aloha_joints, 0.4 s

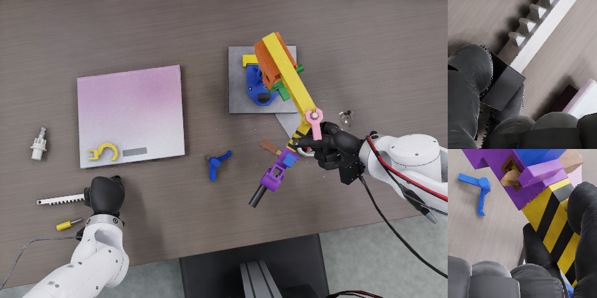R joints -8 -22 -20 -114 113 24 -16, 410 -105 223, 48 88 0, -3 1 100, 23, tips 12 -123 195, 15 -160 189, -3 -123 118, 10 -123 107, 23 -120 99. L joints 26 -25 35 -101 48 36 -9, 380 351 6, 2 23 -97, 100 -3 1, 16, tips -16 128 194, -18 152 192, -27 122 116, -12 121 111, 6 120 104. Camera 347 50 1167, 8 -1 -100, -16 -99 0
[0.462, -0.431, 0.609, -1.764, 0.843, 0.629, -0.157, 0.17, -0.016, 0.128, 0.194, -0.018, 0.152, 0.192, -0.027, 0.122, 0.116, -0.012, 0.121, 0.111, 0.006, 0.120, 0.104, -0.141, -0.375, -0.344, -1.983, 1.973, 0.424, -0.273, 0.25, 0.012, -0.123, 0.195, 0.015, -0.160, 0.189, -0.003, -0.123, 0.118, 0.010, -0.123, 0.107, 0.023, -0.120, 0.099]

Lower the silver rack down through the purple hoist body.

[0.446, -0.415, 0.611, -1.786, 0.853, 0.623, -0.171, 0.00, -0.016, 0.128, 0.194, -0.018, 0.152, 0.192, -0.027, 0.122, 0.116, -0.012, 0.121, 0.111, 0.006, 0.120, 0.104, -0.141, -0.375, -0.344, -1.983, 1.973, 0.424, -0.273, 0.00, 0.011, -0.123, 0.195, 0.014, -0.160, 0.190, -0.003, -0.123, 0.118, 0.010, -0.123, 0.107, 0.024, -0.120, 0.099]
